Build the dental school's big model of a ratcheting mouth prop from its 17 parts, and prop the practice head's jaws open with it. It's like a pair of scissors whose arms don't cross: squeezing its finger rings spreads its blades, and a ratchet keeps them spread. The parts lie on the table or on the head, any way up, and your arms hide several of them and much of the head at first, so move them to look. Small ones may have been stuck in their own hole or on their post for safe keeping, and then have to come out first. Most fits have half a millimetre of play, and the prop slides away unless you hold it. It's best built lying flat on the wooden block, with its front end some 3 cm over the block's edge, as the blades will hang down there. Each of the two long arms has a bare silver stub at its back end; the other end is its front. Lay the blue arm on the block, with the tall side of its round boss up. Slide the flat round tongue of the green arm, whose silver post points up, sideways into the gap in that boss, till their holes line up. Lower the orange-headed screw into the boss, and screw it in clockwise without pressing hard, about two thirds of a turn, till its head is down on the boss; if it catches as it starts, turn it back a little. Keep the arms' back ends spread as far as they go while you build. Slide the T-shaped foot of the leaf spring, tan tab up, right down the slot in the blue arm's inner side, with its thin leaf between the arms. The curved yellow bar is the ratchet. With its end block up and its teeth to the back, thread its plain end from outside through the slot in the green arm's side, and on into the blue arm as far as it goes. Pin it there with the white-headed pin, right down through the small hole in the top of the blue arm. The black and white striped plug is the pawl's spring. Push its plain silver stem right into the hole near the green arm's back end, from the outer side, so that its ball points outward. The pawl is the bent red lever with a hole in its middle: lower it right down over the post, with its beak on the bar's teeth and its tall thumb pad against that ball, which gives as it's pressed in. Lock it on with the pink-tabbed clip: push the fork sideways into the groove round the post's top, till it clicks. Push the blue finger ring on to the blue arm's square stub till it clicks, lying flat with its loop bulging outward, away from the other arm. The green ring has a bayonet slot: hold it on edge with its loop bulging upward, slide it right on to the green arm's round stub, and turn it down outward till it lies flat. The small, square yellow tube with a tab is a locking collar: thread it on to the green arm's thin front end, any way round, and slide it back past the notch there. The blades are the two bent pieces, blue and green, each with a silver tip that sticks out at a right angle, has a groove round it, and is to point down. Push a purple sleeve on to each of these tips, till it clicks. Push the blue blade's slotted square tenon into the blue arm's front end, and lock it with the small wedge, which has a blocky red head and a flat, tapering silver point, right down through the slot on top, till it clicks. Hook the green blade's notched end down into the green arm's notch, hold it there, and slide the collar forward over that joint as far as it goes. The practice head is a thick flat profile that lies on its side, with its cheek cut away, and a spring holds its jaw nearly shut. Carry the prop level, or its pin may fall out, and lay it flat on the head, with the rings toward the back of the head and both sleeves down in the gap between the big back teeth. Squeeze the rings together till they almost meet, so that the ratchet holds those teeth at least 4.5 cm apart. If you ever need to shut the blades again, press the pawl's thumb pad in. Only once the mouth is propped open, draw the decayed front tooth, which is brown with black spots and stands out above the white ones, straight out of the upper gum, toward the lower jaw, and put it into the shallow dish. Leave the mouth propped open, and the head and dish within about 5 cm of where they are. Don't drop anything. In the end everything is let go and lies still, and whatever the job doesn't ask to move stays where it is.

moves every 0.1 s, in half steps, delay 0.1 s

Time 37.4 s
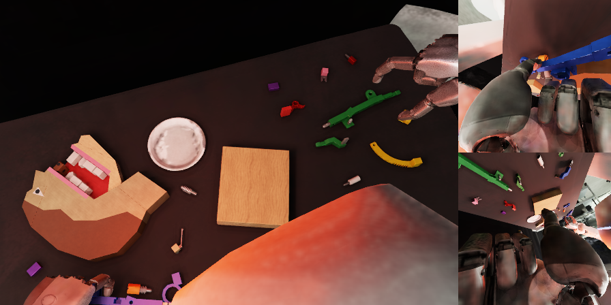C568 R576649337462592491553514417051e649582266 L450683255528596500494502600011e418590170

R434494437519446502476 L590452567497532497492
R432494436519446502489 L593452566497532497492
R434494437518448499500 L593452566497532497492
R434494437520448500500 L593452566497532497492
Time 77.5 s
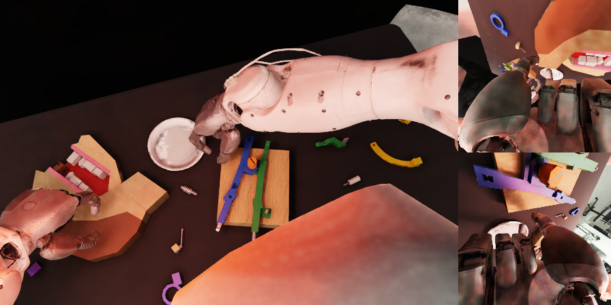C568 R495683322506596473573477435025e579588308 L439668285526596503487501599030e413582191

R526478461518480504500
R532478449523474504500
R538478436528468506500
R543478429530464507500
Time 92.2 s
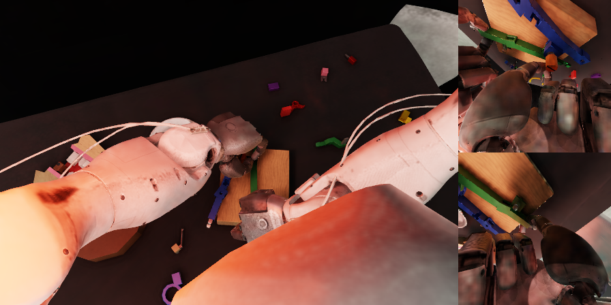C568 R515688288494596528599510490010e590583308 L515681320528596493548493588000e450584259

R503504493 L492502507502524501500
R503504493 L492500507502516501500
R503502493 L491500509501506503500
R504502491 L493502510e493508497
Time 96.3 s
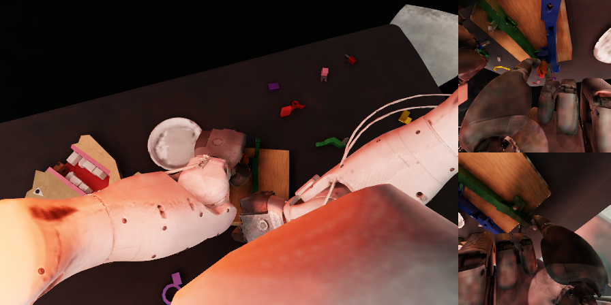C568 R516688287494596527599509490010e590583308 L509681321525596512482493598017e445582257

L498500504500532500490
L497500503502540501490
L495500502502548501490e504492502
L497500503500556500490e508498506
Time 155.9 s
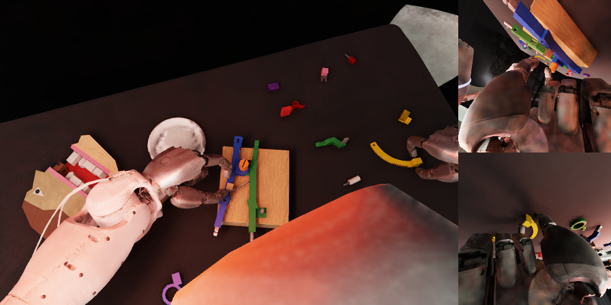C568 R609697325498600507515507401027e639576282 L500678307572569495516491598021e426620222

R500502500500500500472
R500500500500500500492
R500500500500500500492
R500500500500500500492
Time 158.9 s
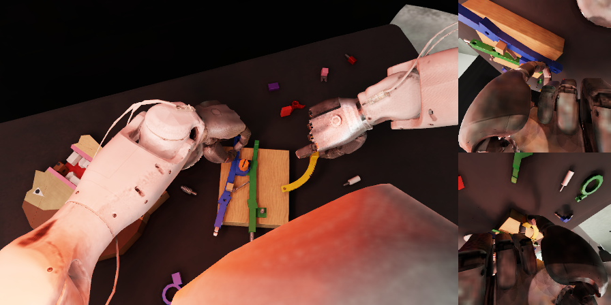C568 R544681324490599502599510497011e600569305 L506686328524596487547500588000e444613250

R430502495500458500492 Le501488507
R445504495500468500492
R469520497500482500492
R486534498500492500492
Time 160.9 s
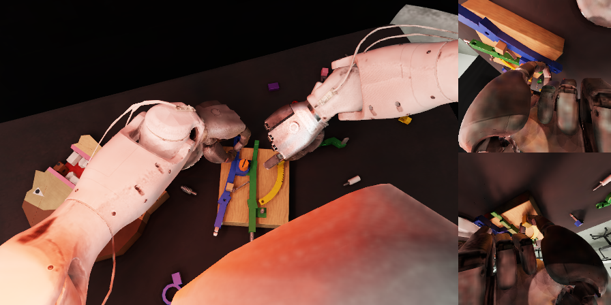C568 R530686323487599500597513521011e589578308 L506686328524596487547500588000e444611251

hold
hold
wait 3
R501500498500506500492
R501500494500510500492
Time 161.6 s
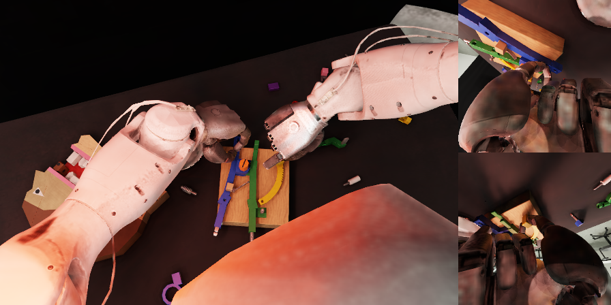C568 R530686323487599500597513519011e590578308 L506686328524596487547500588000e444611251

R502500496500508500492
R502500496500506500492
R502500496500508500492
R501500498500508500492
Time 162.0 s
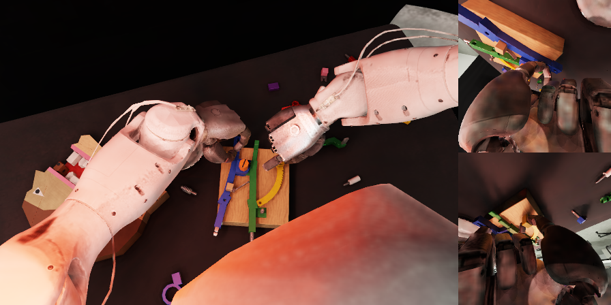C568 R530686322487599501598513514011e592577308 L506686328524596487547500588000e444611251

R502500496502508501492
R501500494502508501492
R502500496500506500492e519504498
Re514506498
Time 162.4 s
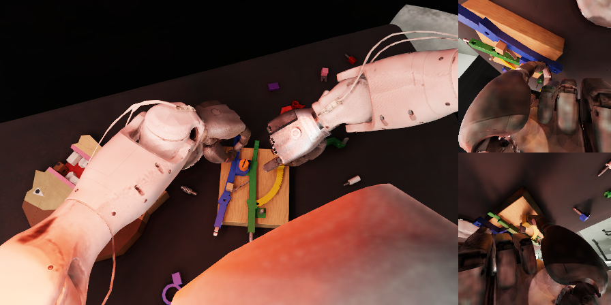C568 R530686321487599502599513508011e594577308 L506686328524596487547500588000e444611251

hold
hold
hold
R501500494500508500492
R499500488500518500492
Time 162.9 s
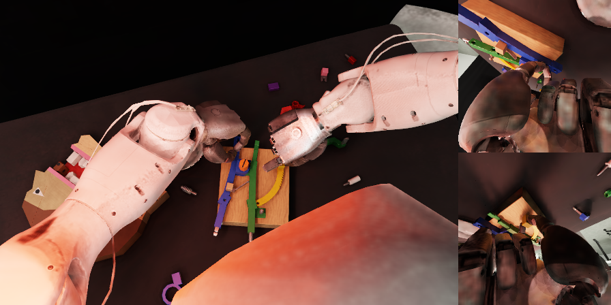C568 R530686320487599502599513506011e596577307 L506686328524596487547500588000e444611251

R499500487500520500492
R502498486500520500492
R502498486500522500492
R500500485500522500492
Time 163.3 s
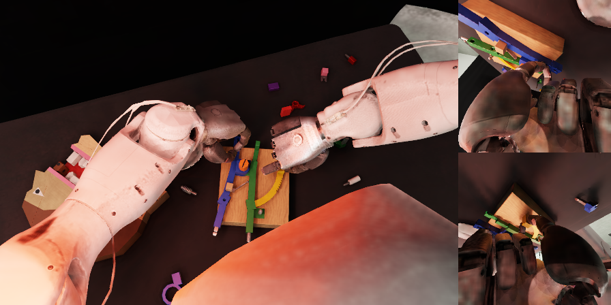C568 R530686317487599504599513490011e599576306 L506686328524596487547500588000e444611251

R498500486500522500492
R498500486500520500492
R500500491500512500492
R499500493500512500492
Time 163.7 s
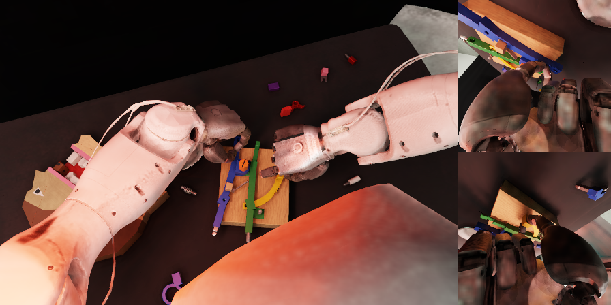C568 R530686314488599506596513476011e601575306 L506686328524596487547500588000e444611251

R498500490500514500492
R498500490500514500492
R497500492500512500492
R497500492500512500492
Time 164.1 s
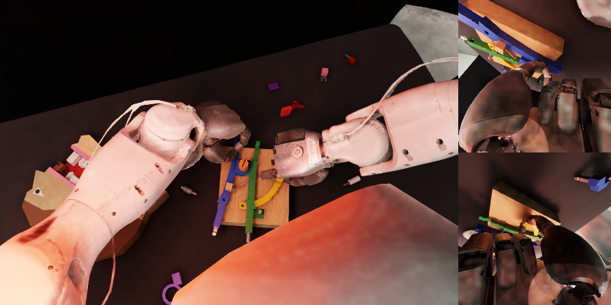C568 R529686311489599507593513466011e602575306 L506686328524596487547500588000e444611251

R499500493500512500492
R498500495500510500492
R498500495500510500492
R496500494500510500492
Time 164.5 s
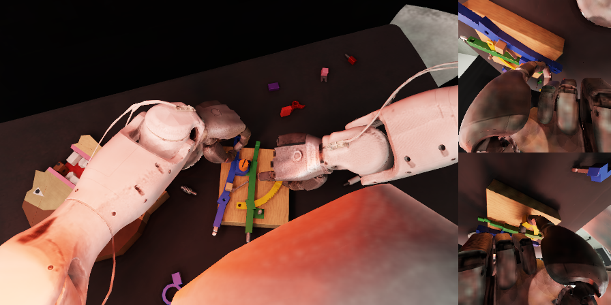C568 R529686310489599508591513460011e603576305 L506686328524596487547500588000e444611251

R496500494500510500492
R498500495500510500492
R500500496500508500492
R498500495500508500492
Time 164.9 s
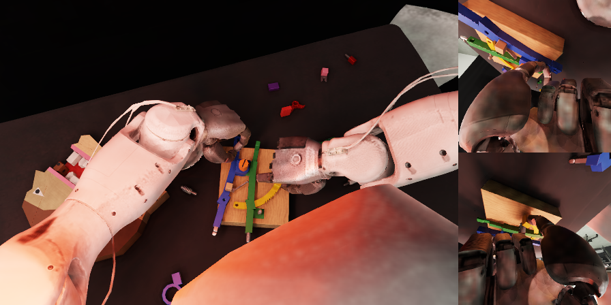C568 R528686309490599509588513453011e603576305 L506686328524596487547500588000e444611251

R496500494500510500492
R496500494500510500492
R498500495500510500492
R499500497500506500492
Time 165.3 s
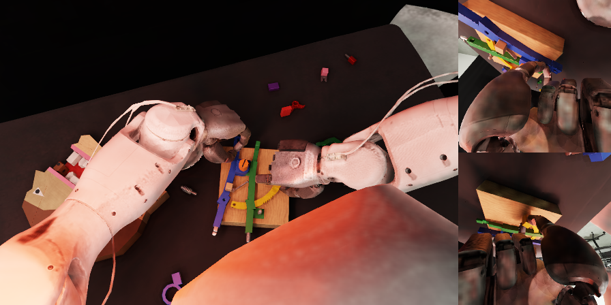C568 R527686307490599509584513448011e603577305 L506686328524596487547500588000e444611251

Re510508498
Re510508498
hold
hold
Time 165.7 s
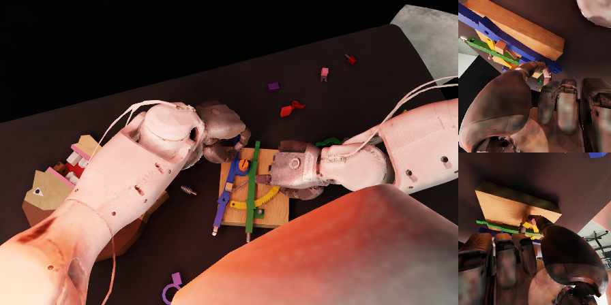C568 R527686307491599509584513447011e604578305 L506686328524596487547500588000e444611251

hold
R497500497500504500492
R495500496498508499492
R496500494498510499492
R497500497500508500492
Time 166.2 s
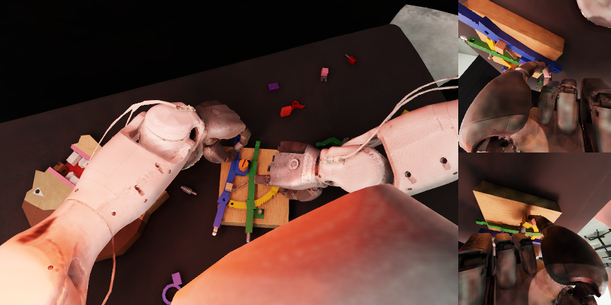C568 R527686307491599509581512443011e605579305 L506686328524596487547500588000e444611251

R497500497500508500492e512516497
R496500494500508500492e514518498
R496502494500510500492
R497500497500508500492
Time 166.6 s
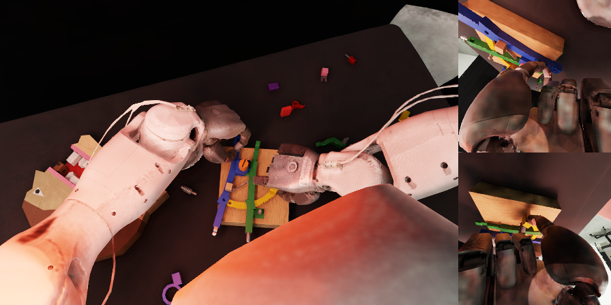C568 R526686305492599510577512438011e605580305 L506686328524596487547500588000e444611251

hold
hold
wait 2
R496500498500504500492
R495500496500508500492
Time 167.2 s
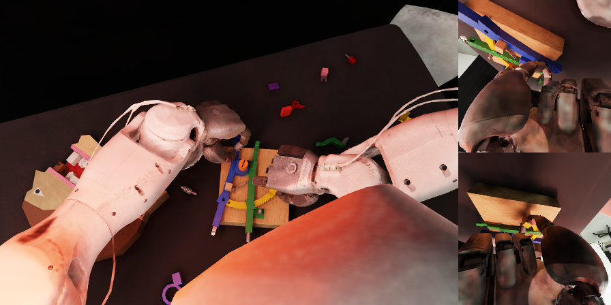C568 R525686305492599510576512436011e605581305 L506686328524596487547500588000e444611251

R495500496501510498492
R497500497501506498492
R497500497500506500492e516520494
R497500497500510500492e519526493
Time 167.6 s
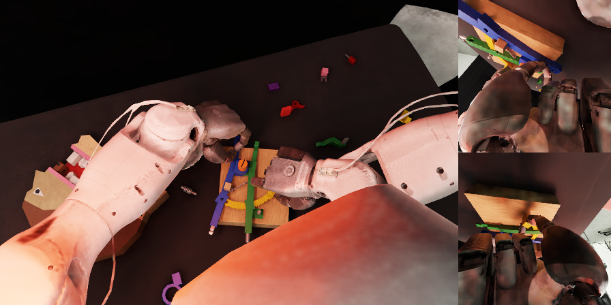C568 R524686304493599511572512432011e605583305 L506686328524596487547500589000e444611251

R497502497498510499492
R496500498
R497500497500506500492
R495500496500510500492e531542485
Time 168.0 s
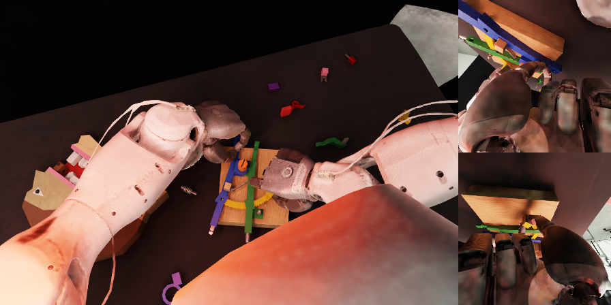C568 R524686303494599510568512428011e608588304 L506686328524596487547500589000e444611251

R495500496500510500492e558574469
R502504496500506500492
R503504497
hold
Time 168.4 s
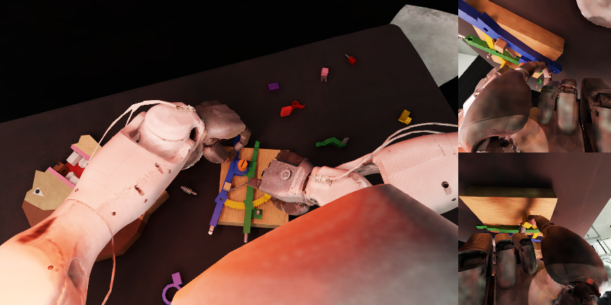C568 R523686303494599511565512425011e613595301 L506686328524596487547500589000e444611251

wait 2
R500500500500500500519
R500500500500500500519
R500500500500500500514
hold
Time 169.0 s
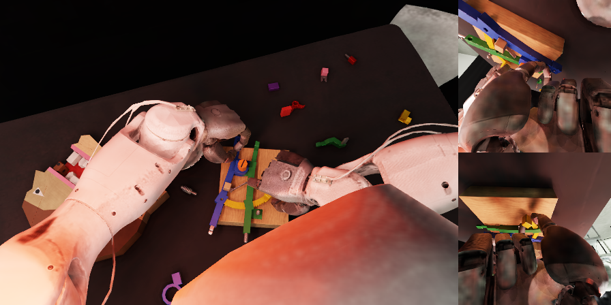C568 R523686303494599511565512425024e613595301 L506686328524596487547500589000e444611251

hold
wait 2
R500482500
R501466498
R512464503
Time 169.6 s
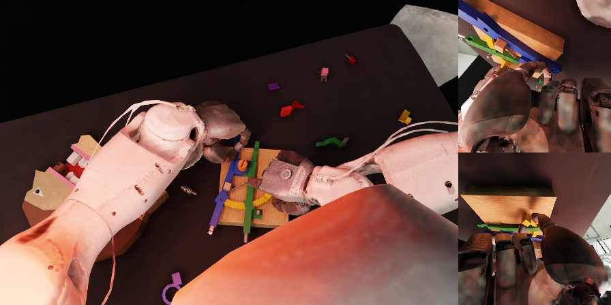C568 R523682302494599511565512425025e616594300 L506686328524596487547500589000e444611251

R523466504502502496500e538492480
R546484510501502492500e550496472
R568502515502502490500
R589520521505504489494
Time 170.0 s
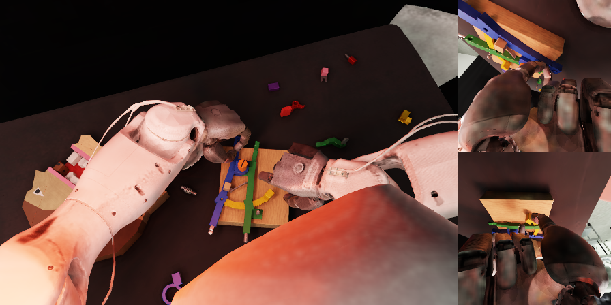C568 R535679305500599513565510424024e626591294 L506686328524596487547500589000e444611251

R603530525506504487494
R611534526505504485500
R613536527505506485500
R601532524504506486500
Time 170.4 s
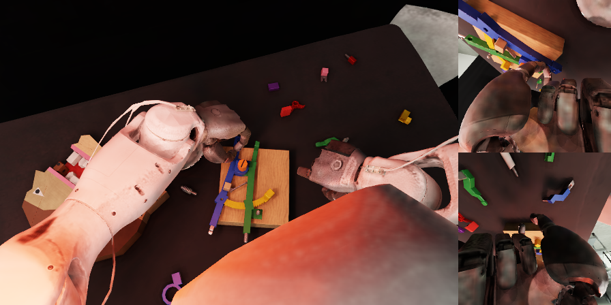C568 R558687310512598517563506423021e636588285 L506686328524596487547500589000e444611251

R588528520503504488500
R568522515504502491500e526500468
R552516511503502493500e521502474
R529510504
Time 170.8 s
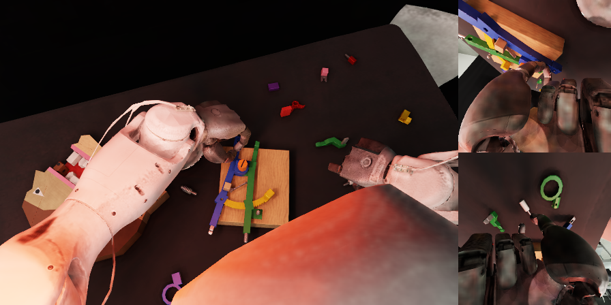C568 R571691313518597519562504422021e640587280 L506686328524596487547500589000e444611251

R506502501
hold
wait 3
R499512502500498500500
R499524502
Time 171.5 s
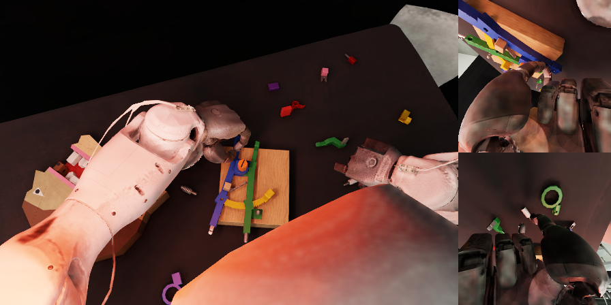C568 R572692314518596519562503422021e641588280 L506686328524596487547500589000e444611251

R500522500500496500500
R502520501
R502520501
R502518501
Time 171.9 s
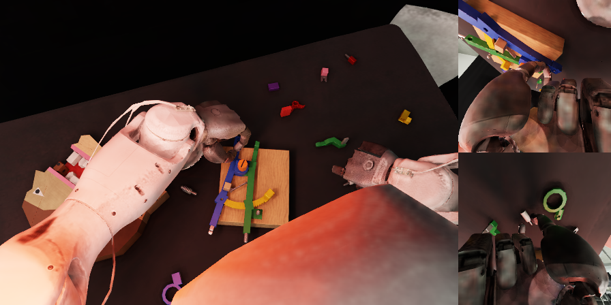C568 R572697314518596519564503423021e639590282 L506686328524596487547500589000e444611251

R500514500
R500510500
R500510500500500500480
R500510500500500500480
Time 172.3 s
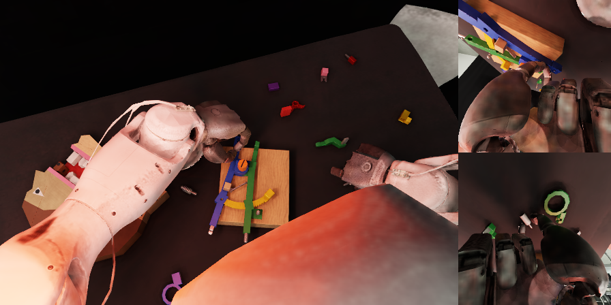C568 R572699314518596520564504423008e638590283 L506686328524596487547500589000e444611251

R500506500500500500495
R503504499
R503504497
R503504497
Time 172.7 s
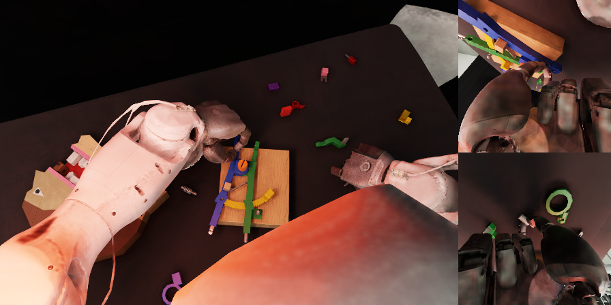C568 R572699314518596520564504423007e638590283 L506686328524596487547500589000e444611251

R503492497
R503480497
R500484500
R500482500
R500474500
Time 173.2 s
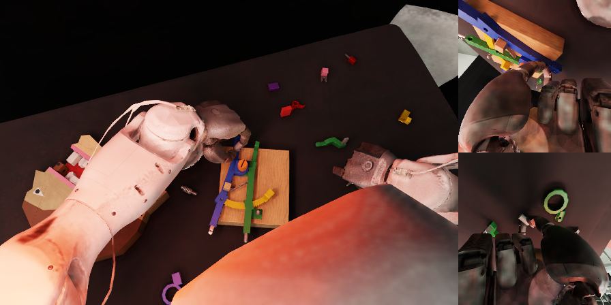C568 R572696314518596519564503423007e639589282 L506686328524596487547500589000e444611251

R501472503
R502484501
R502496501
hold
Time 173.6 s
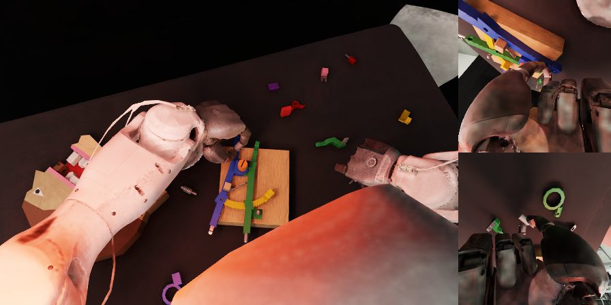C568 R572692314518596519564504423007e641588280 L506686328524596487547500589000e444611251

hold
R488494497491506500496 L500484500
R476488494484512501496 L499466502
R461480489476520504496 L496442500502500501524
R454476486467524505496 L492428494504502502524
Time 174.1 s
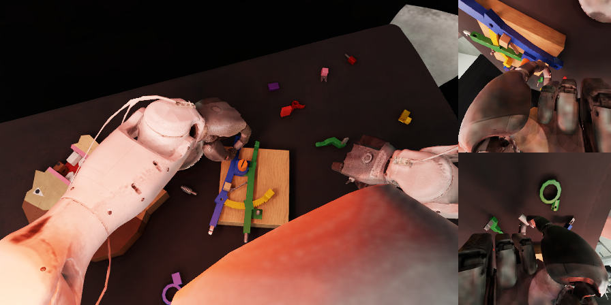C568 R567690312518598506556495417007e639588282 L506680327523596487547501588007e441608250

R444470483463528505496 L494408484506506505517
R438466483459532503496 L498394475507508508500
R436466482459532503496 L497386472510510507500
R436466482458532505496 L497384468510510507500
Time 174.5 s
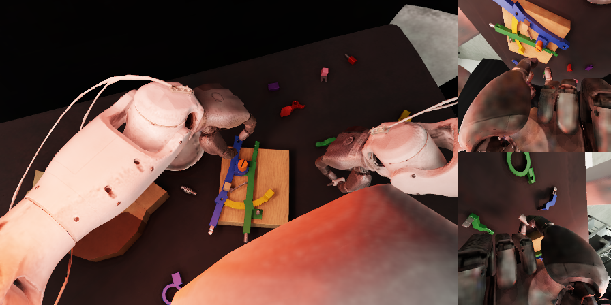C568 R554683308512595472536470412007e633588288 L505659322518598491553498585022e434597246

R438468483458532505496 L498386466509510509500e470428475
R438468483458532505496 L498390466511512509500e476428476
R438468481458532505496 L497410453515516511500
R438468481459532503496 L499426440518520515500
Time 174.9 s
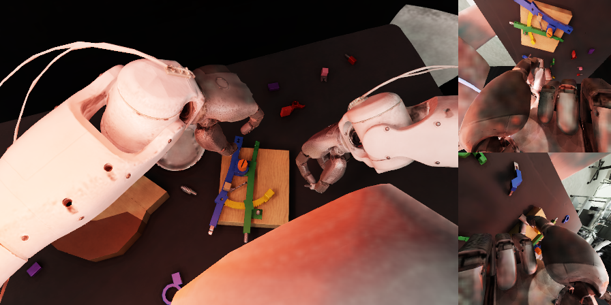C568 R539674304495579439514440421007e625589295 L505634311509600500563495577022e426584239

R438468481459532503496 L499458429520522518500
R437468480458534505496e459486527 L500482423523524517500
R438468481456534504496e457482527 L500518428521524516500
R437466484459532503496 L500546432519522515500
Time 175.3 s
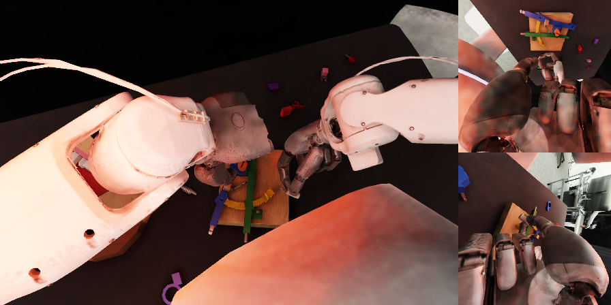C568 R527668301477558422500420441007e618589299 L505633298498599514575493565022e422580231

R438468481459532503496 L501566444514518513500
R439468479458532505496 L501576454511514509500
R438470481458534505496e467490516 L502564466508510506500
R438470481458534505496e467490516 L500550476505508504500
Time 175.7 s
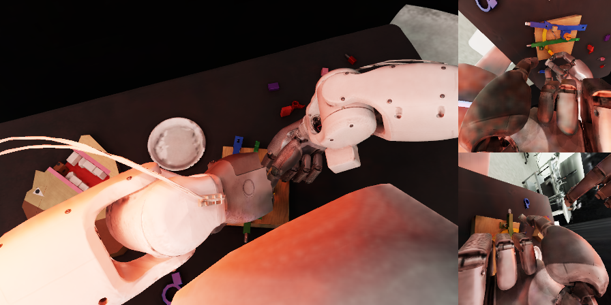C568 R514661297455530416492405471007e612589302 L506647288492597524583493556022e419583227

R444470483463530505496 L501526487
R450474484466526502496 L502506496e503486503
R462482487473520501496 Le503480503
R471486491479514502496e476484509
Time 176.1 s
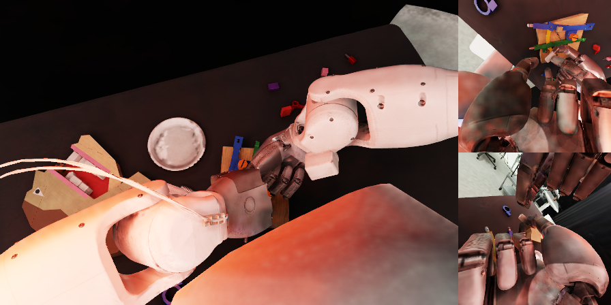C568 R503655293437506423491400499007e607588304 L505650286491596525584494554022e419583227

R485494495488508501496e479478508
R496498500
hold
hold
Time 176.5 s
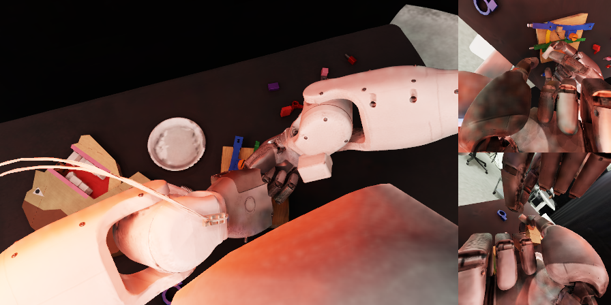C568 R501654293435504424492400502007e605587305 L506650286491597525584494554022e419582227

hold
hold
L497506501
L496510505
L496510505
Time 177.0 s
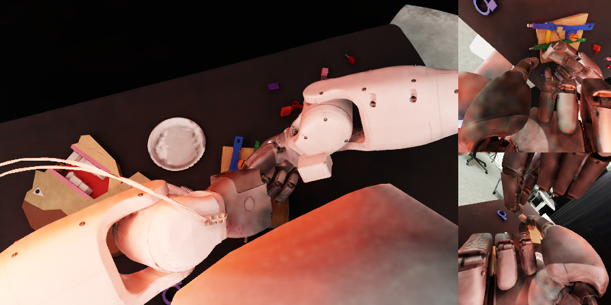C568 R501654293435504424492400502007e605587305 L505651287491597525584494554022e419582228

L496508505
L496508505
L497508503
L499508502e504486506
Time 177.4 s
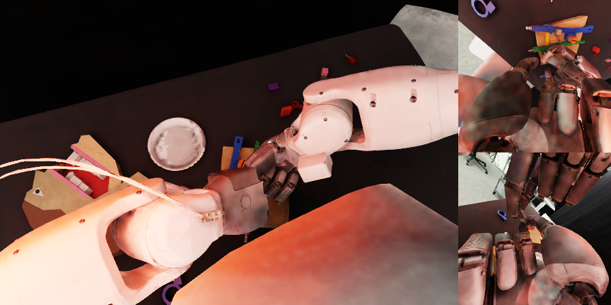C568 R501654293435504424492400502007e605587305 L504653288491596525584494554022e420582228

L499508502e504484506
L498504504
L497504503
L497504503
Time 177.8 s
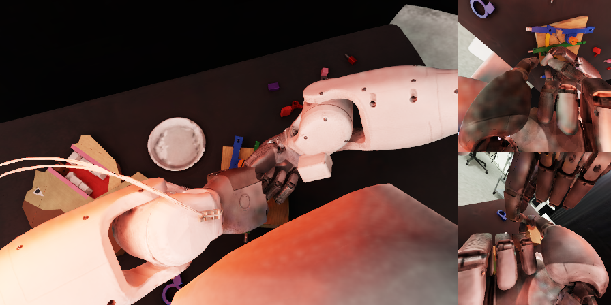C568 R501654293435504424492400502007e605587305 L504654288491597525584494554022e420581229

L498506504
L498506504
L498506504e504488506
L496506505e506486507
